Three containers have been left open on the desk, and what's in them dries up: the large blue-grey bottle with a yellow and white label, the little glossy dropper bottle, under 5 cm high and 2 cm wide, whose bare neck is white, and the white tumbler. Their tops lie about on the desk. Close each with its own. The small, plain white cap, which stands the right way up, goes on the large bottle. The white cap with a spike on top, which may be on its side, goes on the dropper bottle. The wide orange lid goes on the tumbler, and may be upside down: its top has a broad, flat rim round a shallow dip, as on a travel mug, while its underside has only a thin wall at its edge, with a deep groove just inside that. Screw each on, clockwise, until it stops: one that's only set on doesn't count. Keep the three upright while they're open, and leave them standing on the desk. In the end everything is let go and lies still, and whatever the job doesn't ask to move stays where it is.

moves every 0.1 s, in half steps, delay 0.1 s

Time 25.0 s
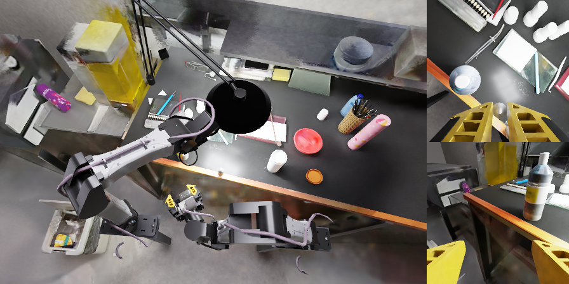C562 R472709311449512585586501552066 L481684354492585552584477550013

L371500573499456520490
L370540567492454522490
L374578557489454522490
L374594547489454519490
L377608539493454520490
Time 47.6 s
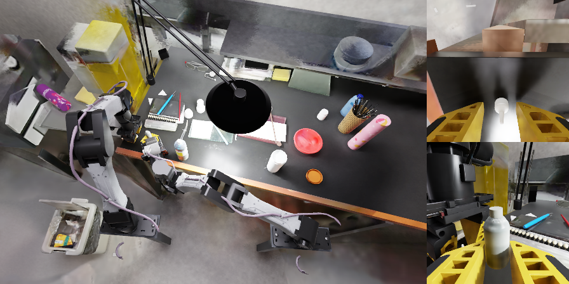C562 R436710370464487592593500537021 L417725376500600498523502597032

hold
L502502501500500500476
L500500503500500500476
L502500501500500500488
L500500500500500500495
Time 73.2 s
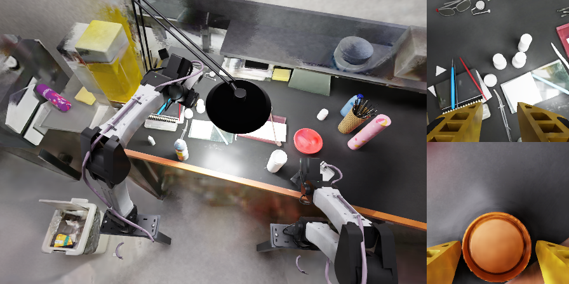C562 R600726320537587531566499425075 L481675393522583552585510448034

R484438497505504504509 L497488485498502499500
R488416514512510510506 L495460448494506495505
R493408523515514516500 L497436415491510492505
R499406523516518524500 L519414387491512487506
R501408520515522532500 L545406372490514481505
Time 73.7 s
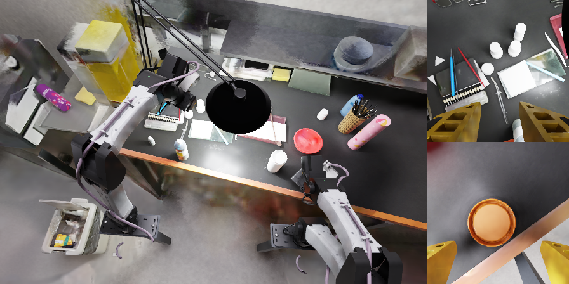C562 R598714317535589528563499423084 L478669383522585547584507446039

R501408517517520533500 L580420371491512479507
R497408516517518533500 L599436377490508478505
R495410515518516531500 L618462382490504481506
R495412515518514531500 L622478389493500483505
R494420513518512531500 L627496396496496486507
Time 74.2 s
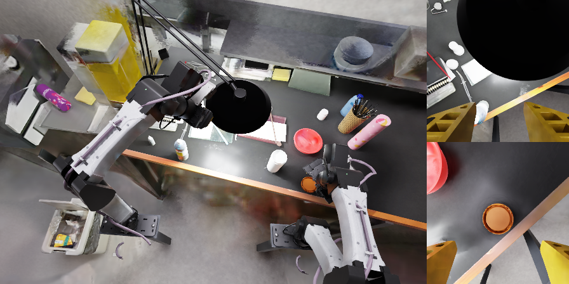C562 R600698317524593528549513414084 L497653355538584539576496435048

R493424515517510533500 L626506406500492487505
R490428515515508532500 L632520421505490485506
R490428518514506530500 L637540428505488488500
R490432518514506530500 L642568440504488493506
R493430518512508529500 L645586446502488494505
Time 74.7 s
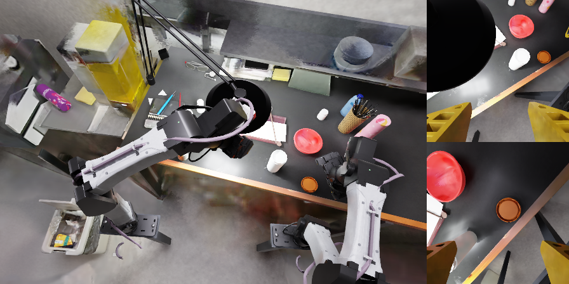C562 R601685317512594532536526410084 L526651332552575539570488430058

R493430515513508527500 L646594457504490493507
R494426513516508524500 L646596463504492490505
R495424509517510523500 L649598475500492487506
R495424509516510522500 L649602481499494486505
R493426508517510523500 L650612489497498485507
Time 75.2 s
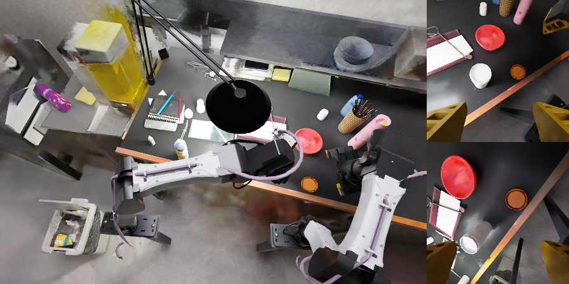C562 R601673318502594534523533408084 L558664322562567541567480429068

R489430506517510523500 L645624491496502486505
R478436513518508529500 L636640496499506489506
R470440519517504533500 L630652496499510492500
R450460539513498549500 L604674492508518499506
R433476553513494561500 L583688490519524506505
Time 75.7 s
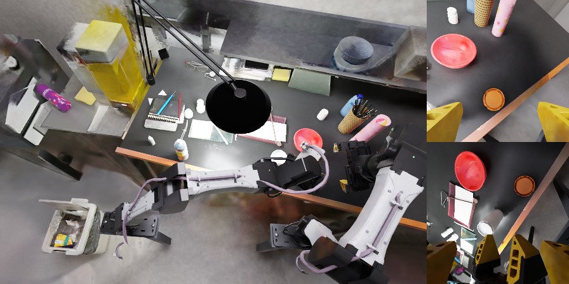C562 R599663318490592538512539409084 L588682322574554540561470427077

R406500569504488581500 L538696483533530520507
R382514578500482592500 L504702480545534531505
R387518566496484584500 L477678480542528537500
R407514549497490571500 L468658482537524537500
R434490533504496551500 L476618476525520529500
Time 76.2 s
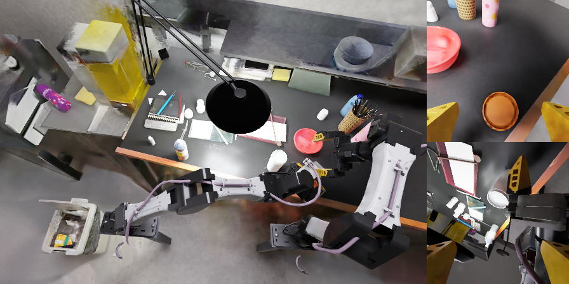C562 R586668328453583531504537407085 L596705323578548540552485416084

R462484520507500532500 L480590483516512522500
R478482513507500519500 L485576490508506518500
R483486507505500515500 L485574493504504517500
R486488507505500512500 L485572493503502515500
R488490505504500511500 L485572493501502514500
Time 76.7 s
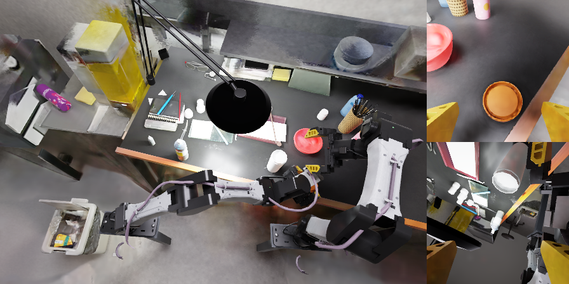C562 R579668332439573530499537407085 L594711321578549539546497411084

R490492505502500510500 L487566494500502513500
R493496502502500507500 L490548496501500508500
R496498502 L496520499
hold
L503492500
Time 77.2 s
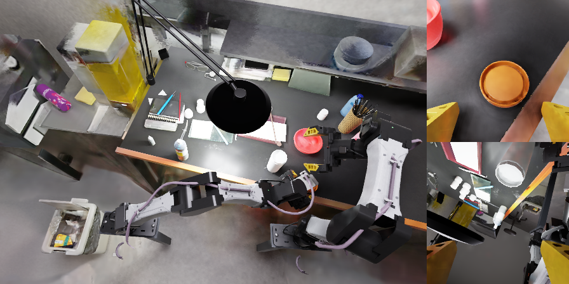C562 R577667332435570531497539408085 L592720319575554538545500411084

L502494501
L502494501
L502494501
L502494501
L502494501
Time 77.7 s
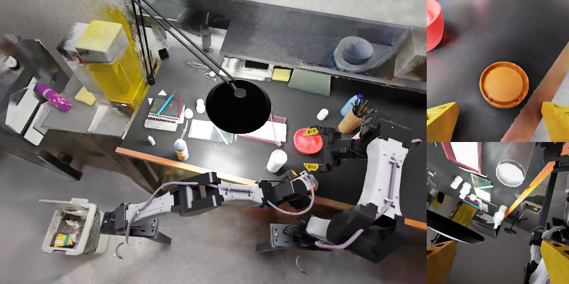C562 R577667332435569531497539408085 L592720320575554538545501411084

L502494501
L502494501
L502494501
L502494501
L502494501
L502494501
L502494501
L502494501
L502496501
L510500504
L519504506
L529510509
L528526511
L522536511
L518536510
L515526507
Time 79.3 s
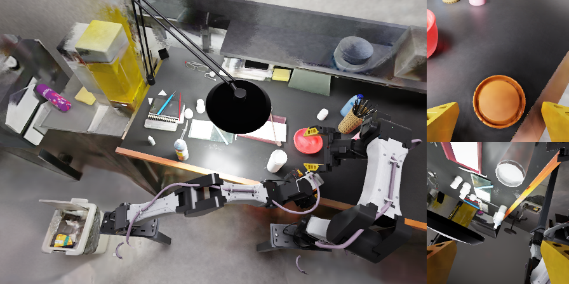C562 R577667332435569531497539408085 L598720320576552538545500411084

L515522507
L515520507
L515524507
L512526508
L505524507
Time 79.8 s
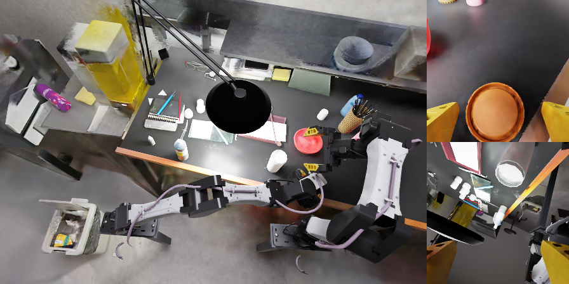C562 R578667332435570531497538408085 L602721321576552538545500411084

L500522506
L499520504
L499518504
L500518506
L498516506
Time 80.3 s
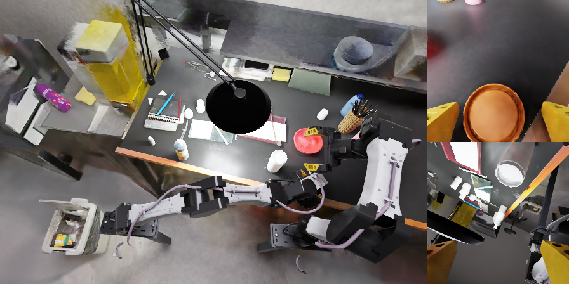C562 R578667332435570531497538408085 L602722321576553538545500411084

L499512504
L499506504
L499502504
hold
hold
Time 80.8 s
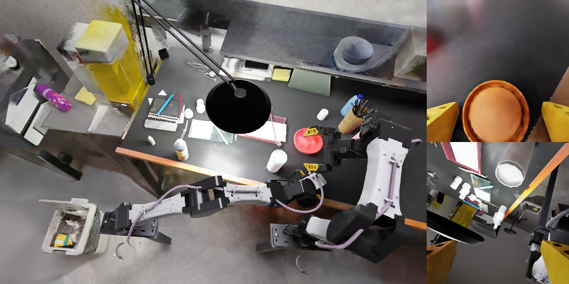C562 R578667332435570531497538408085 L602724322575554538545500411084

hold
hold
L501500498500500500469
L500500500500500500469
L500498500500500500484
L501500498500500500492
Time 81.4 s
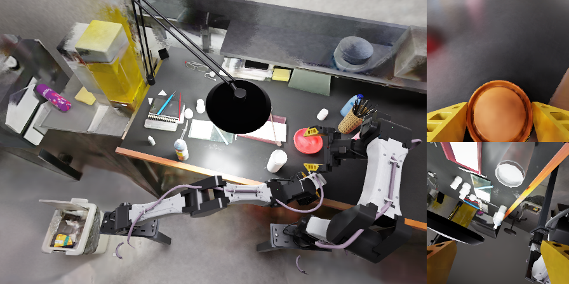C562 R578667332435570531497538408085 L602724322575554538545500411062

L500500500500500500492
L500500500500500500492
L500490500
L500482500
R502496501499502502500 L503458500492496491490
R503492505497504503500 L507436498483490480490
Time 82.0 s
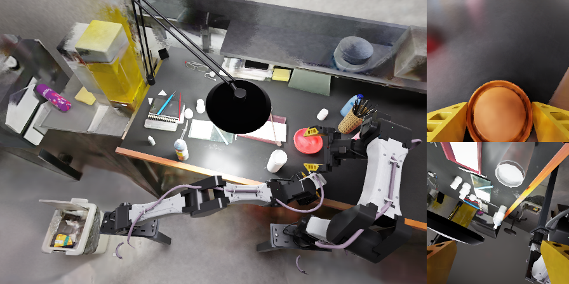C562 R578667332435570531497538408085 L602724322575554538545501411062

R506484508496510507500 L510416498463480460490
R508474512494516510500 L513394498448470441490
R509466511494520513500 L503378497433464431490
R511464512493524518500 L495368496425460425490
R509466511493526520500 L480360496421460421490
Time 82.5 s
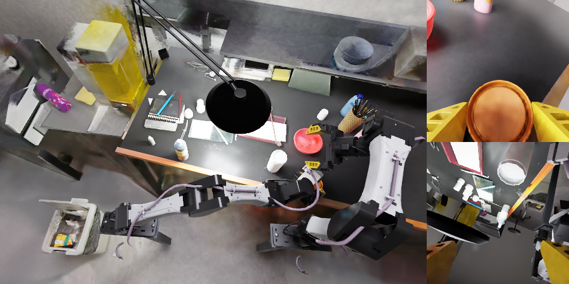C562 R579665334435569532490535407085 L604717321583542537552468421062

R508466509494528522500 L466362494418460421490
R506466511495530524500 L440366496416462420490
R504462511495530524500 L422366501418462418490
R502462510495530524500 L400372509416468417490
R502460504493528523500 L387378511417472415490
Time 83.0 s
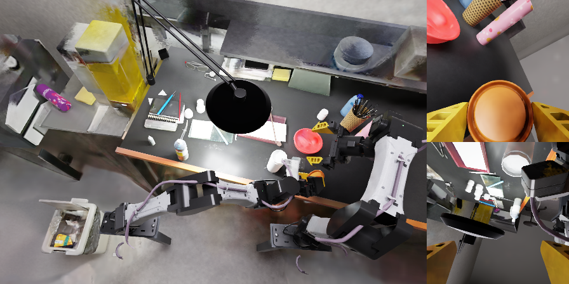C562 R581661335433564538472526408085 L595698322588516544535415461062

R497468497490526523500 L382390520419478414490
R492476491490522523500 L380400528420484412490
R473502482486512528500 L390406550429488414490
R457530476481504534500 L399408574434490417490
R453544478481498534500 L424420572451490431490
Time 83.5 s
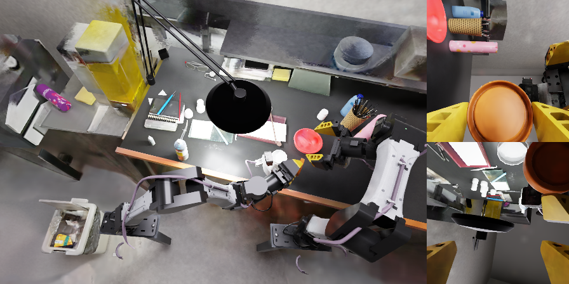C562 R579660334430558541458513410085 L575681326584488552483402505062

R456540483485494529500 L445430558465494446490
R467518492493496520500 L466448527479498466490
R480506499500498513500 L479462509486500480490
R489498501502500510500 L483468501492500488490
R492498501502500507500 L483468498494500489490
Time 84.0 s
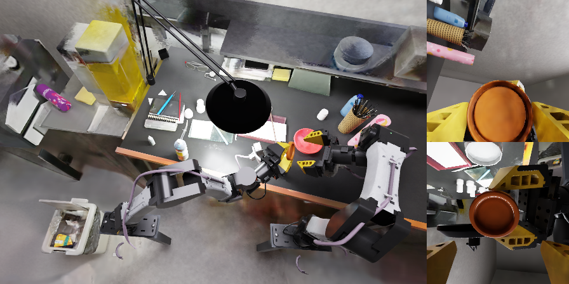C562 R574666331423553535459500409085 L568675336578478559459411519062

R492500501500500506500 L484468497495500490490
R492500501500500506500 L483468498497498492490
R493500499 L486470498498498493490
R494498500 L489476498
L494488498
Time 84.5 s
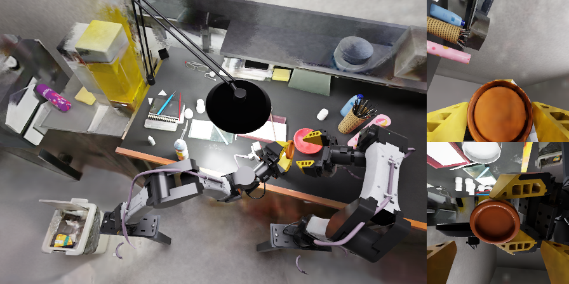C562 R573667331421551535459499409085 L567671336577476560456412521062

hold
hold
hold
hold
hold
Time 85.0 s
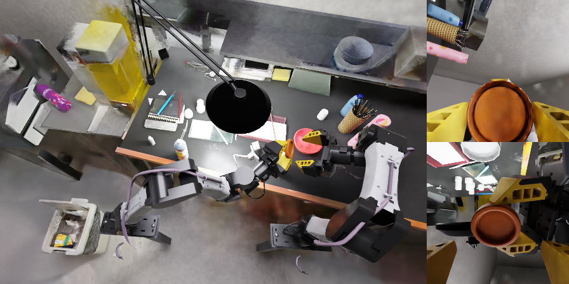C562 R573666331421550535459499409085 L566671336576476560456413521062

R493504502
R488508505502498501500
R481512510499498504500
R480512511498498506500
R481510510496500507500
R483508507496502507500
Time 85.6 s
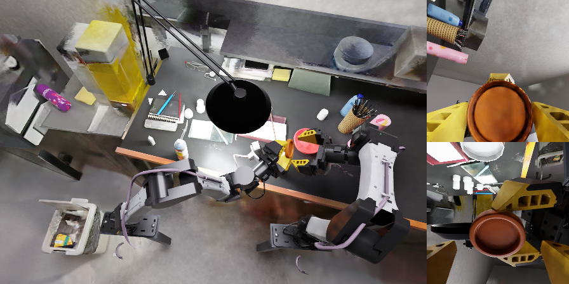C562 R570669333420549534461501408085 L566671336576476560456413521062

R486504504498502506500
R486504504496502505500
R486504507
R486506507496500505500
R492502503496500505500
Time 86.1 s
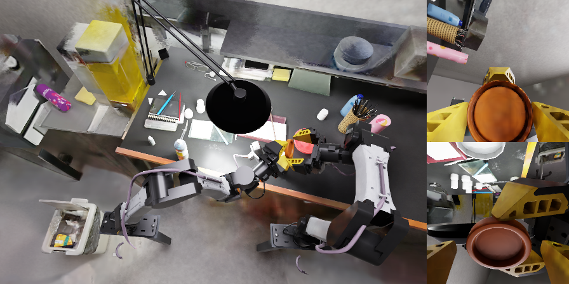C562 R567671335419548534461500408085 L566671336576476560456413521062

hold
hold
hold
hold
R500502500499500502469
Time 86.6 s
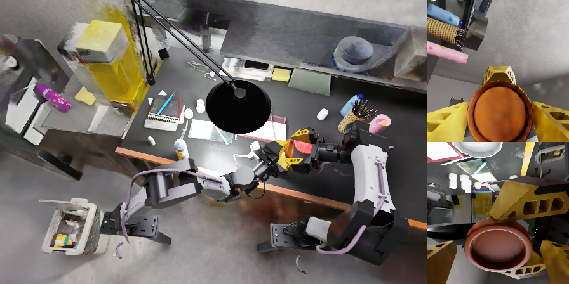C562 R566671335418547534461498408085 L566671336576476560456413521062

R500502500499500502469
R500502500499500502486
R502502501500500500492
R502502501500500500492
R502502501500500500492
L500500500500500500514
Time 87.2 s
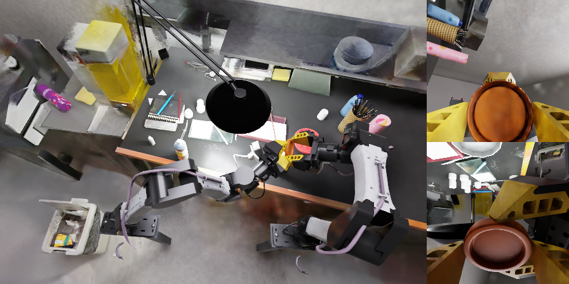C562 R566671335418547533461498408062 L566671336576476560456413521062

L500500500500500500513
L500500500500500500509
hold
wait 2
L492502493
L485502487
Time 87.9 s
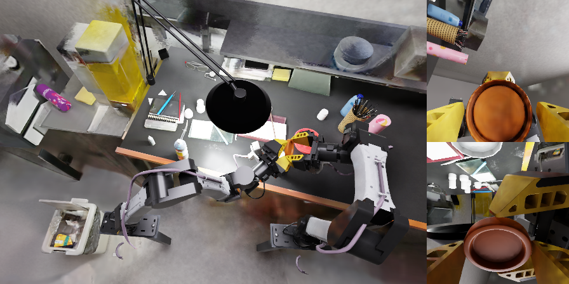C562 R566671335418547533461498408062 L566671336576476560456413521073

R500502500502496494490 L467512474509498508510
R501506498506490487490 L453512459517496514510
R503514500515476471490 L453530454538490536506
R506522500522462456490 L454544458558486553500
R511524502533450444490 L462560470575482570500
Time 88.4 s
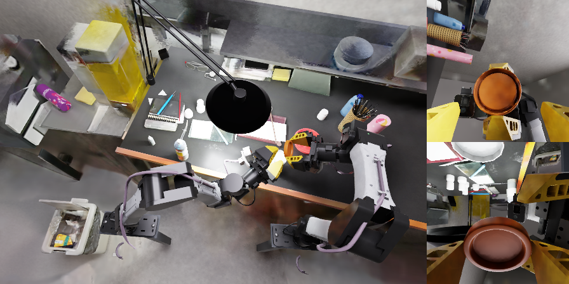C562 R566673335419550529467502406062 L558674330577476559463408511083

R517526504538442438490 L470568477585478579500
R521526503539438433490 L483570486590480583500
R524528503538436432490 L495578493590482589500
R528528501538434432490 L506596502589482593500
R531526503535432432490 L512614510587482599500
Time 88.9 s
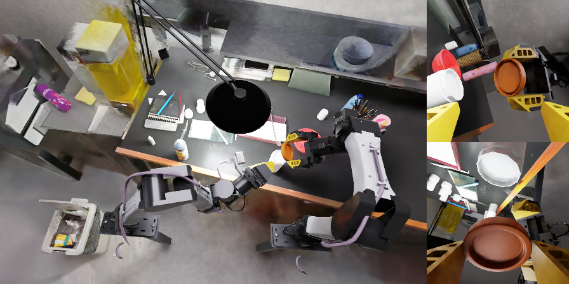C562 R567678335432572515507527404062 L552683328579482559509408461083

R534524503534432434490 L515626516584484605500
R537522506532432432490 L517618520584486605500
R539520507531432434490 L520600523582488598500
R542518510529434435490 L520594528579488595500
R538510514527446447490 L515580526564490579500
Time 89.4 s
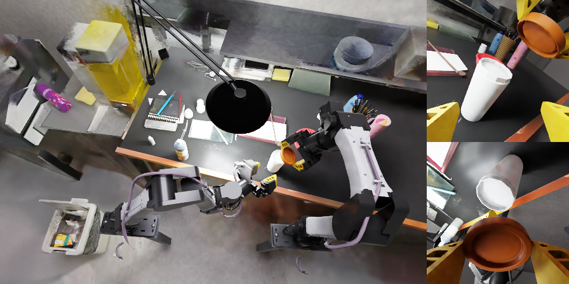C562 R569683334456590505555532423062 L554702329579503561556459428083

R535504514522458456490 L509566523551492563500
R529496512516474469490 L504546517533494539500
R522492511513484479490 L502538513519496524500
R516488512510490485490 L502536510508498518500
R512488510510494488490 L503532508504498511500
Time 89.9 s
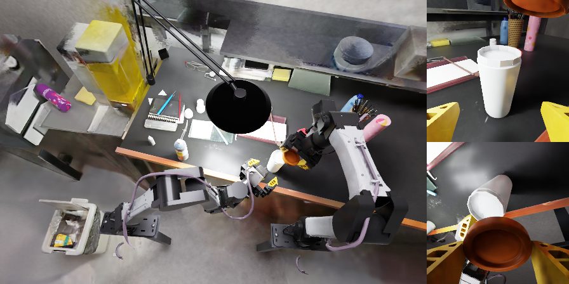C562 R572686334471596505575526439062 L556708331576509565565496424083

R511488512509496489490 L503532508502498510500
R511486512509496489490 L503530508501498508500
R508486509509498492490 L500526506499498507500
R506488508507498495490 L500516506
R503490505 L500506506
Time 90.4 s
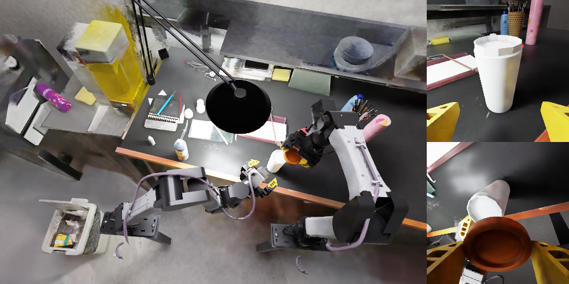C562 R573685335475597507577524441062 L556711332575512565565500424083

R500494503 L500504503
hold
hold
hold
hold
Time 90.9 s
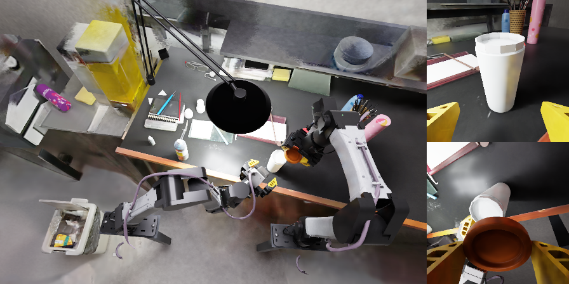C562 R574684336476597508578524442062 L556712332575512565566501425083

hold
L508500507503500497500
L514502512
L527502524507500492495
L533500529508500491495
L529500522507502492500
L524500515507504495500
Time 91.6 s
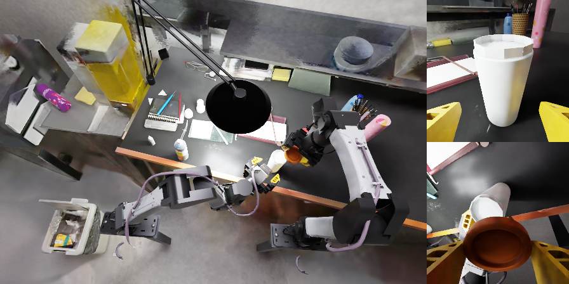C562 R574684336476597508578524442062 L560713337574508567567500426079

L525496511507504492500
L526494509507506492500
L522498508507506495500
L518498507505506497500
L517496504505506497500
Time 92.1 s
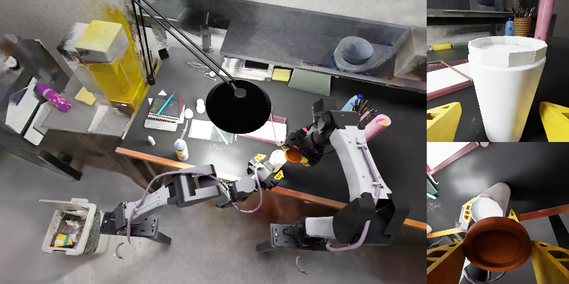C562 R574684336476597508578524442062 L564714341573503568568499427079

L517496504505506497500
L519496503505506497500
L514496502505506497500
L511496499504504498500
L508496497
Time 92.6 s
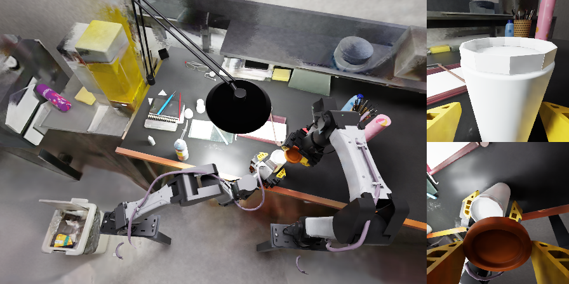C562 R574684336476597508578524442062 L566714343574501568568499426079

L505496494
L504496495
L504498495
L504498495
L504498495
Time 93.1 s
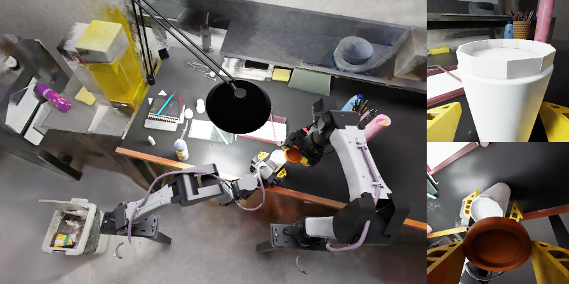C562 R574684336476597508578524442062 L567714343574500567567500426079

L503498497
hold
hold
hold
L500500500498500499464
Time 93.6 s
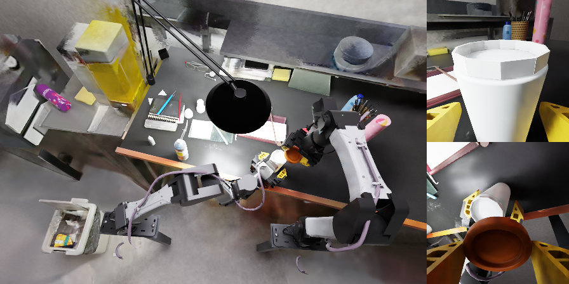C562 R574684336476597508578524442062 L567714342575500566566500425079

L500500500498500499464
L500500500498500499483
L500500500498500499490
L500500500498500499490
L500500500500500500490
R502500501 L501494498
R503498503500498497490 L503488497
R509498502499486486490 L515480486499502502490
R512496505498476475490 L524472476497504503490
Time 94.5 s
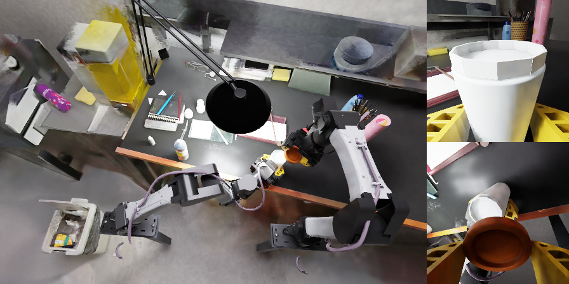C562 R574684336476597508578524443062 L568713342575500566566500425054

R507516501496462465490 L530474468497508503490
R505540497491454458490 L532478457497514500490
R504562493490462462490 L528486455498516499490
R505576488489472470490 L524494463500516497490
R511568491490484478490 L518498473500512497490
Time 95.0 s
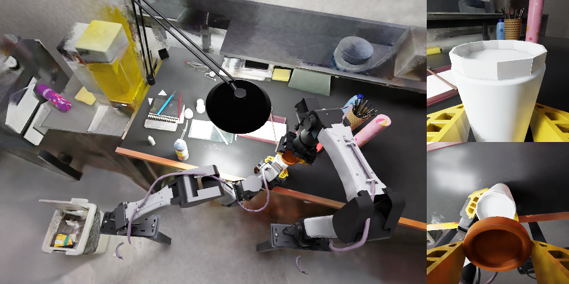C562 R571687335492600504592509462062 L571713339577502563563501423054

R512552492491492487490 L511502481500508497490
R514534496492496491490 L509500484500506497490
R511526496494496492490 L507500485
R511524496495498493490 L507500485
R510524498494498495490 L507500485
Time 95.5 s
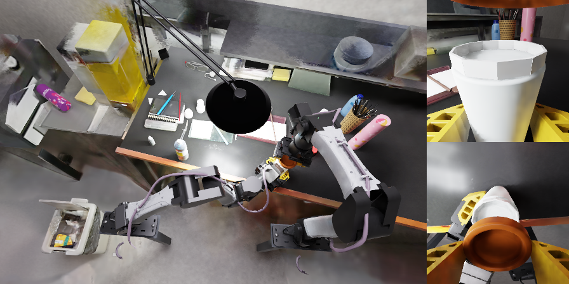C562 R571692334497600502594503466062 L572713338579501561561501421054

R508522497494498495490 L507500485
R508520497494498495490 L506500487
R508518497494498495490 L505500488
R506512500 L502500494
R504506501
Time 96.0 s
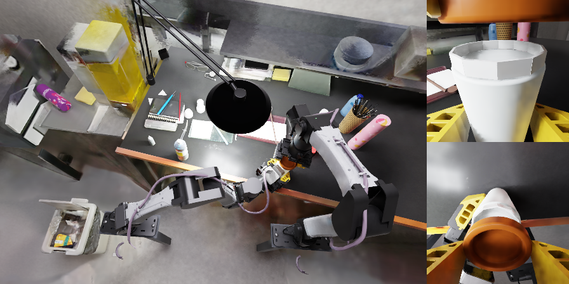C562 R572694334499600499594501467062 L573713336580501560560501420054

hold
hold
hold
R499502504500488503490
R498506509498474506490
R496510507498472506490
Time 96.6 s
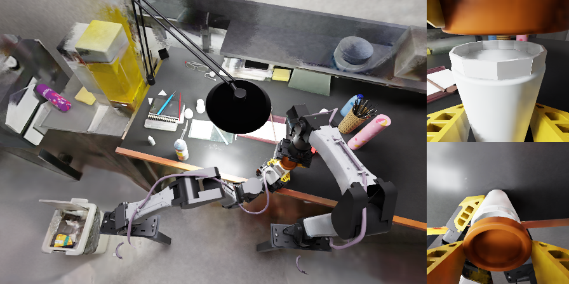C562 R572695334500600499595500470062 L573713336580501560560500420054

R495512506499478507490
R495508503499488507490
R496510499498494506490
R496506499498498506490
R497504497499500507490
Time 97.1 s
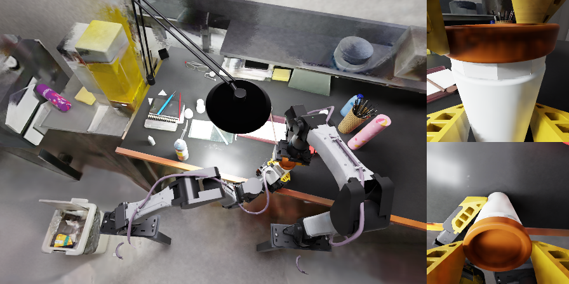C562 R572698335500600498598500482062 L573713336580501560560500420054

R497500500500502506490
R496500499500502506490
R496498499500502506490
R496498499500504506490
R497496500
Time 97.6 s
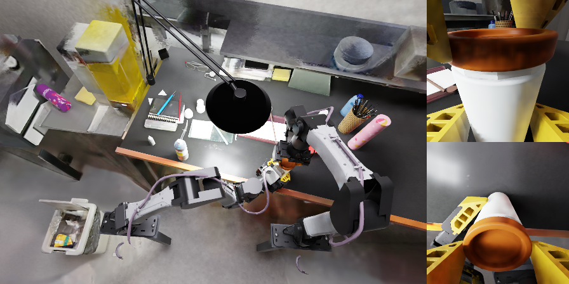C562 R572698335499600498598500482062 L573713336580501560560500420054

R498498499
hold
hold
hold
R498496499
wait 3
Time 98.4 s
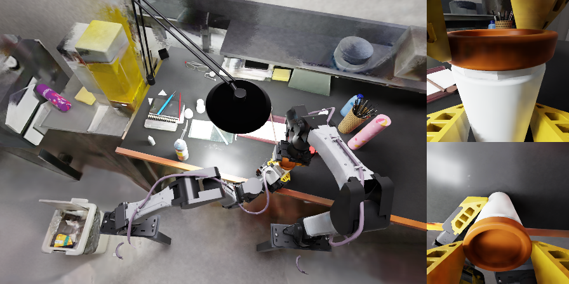C562 R572698335498600498598502481062 L573713336580501560560500420054

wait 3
R499506502
R499514502
R497522500
R497526500
R498528499496538499490
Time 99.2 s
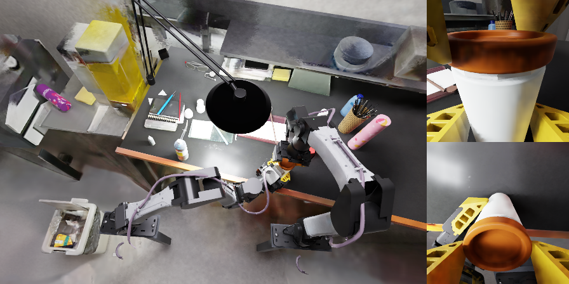C562 R572698335497600500598503481062 L573713336580501560560500420054

R498528499493576499490
R498526499490610499490
R498526499489626501490
R498524499489634501490
R498524499489638501490
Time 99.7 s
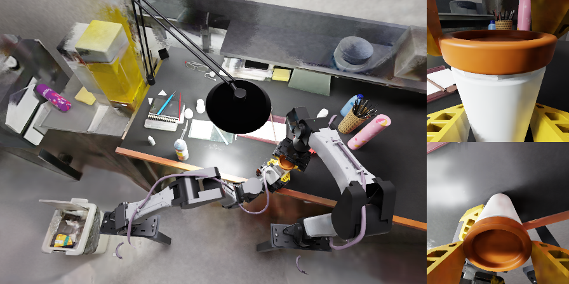C562 R572699335497600501578503438062 L573713336580501560560500420054

R498524499490602499490
R498524499490564499490
R498522499493532499490
R497522500493516499490
R500500500500500500490
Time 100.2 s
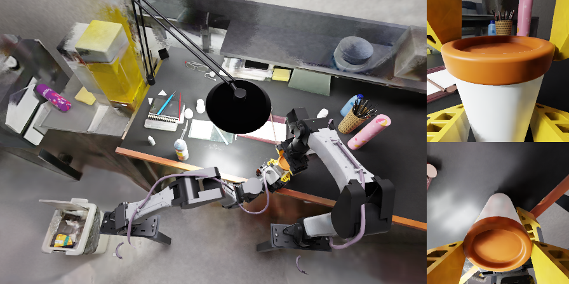C562 R572700335497600501539502408062 L573713336580501560560500420054

R500500500500500500490
hold
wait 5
R500500500497500500523
R500500500493500499523
R502500501496462499514
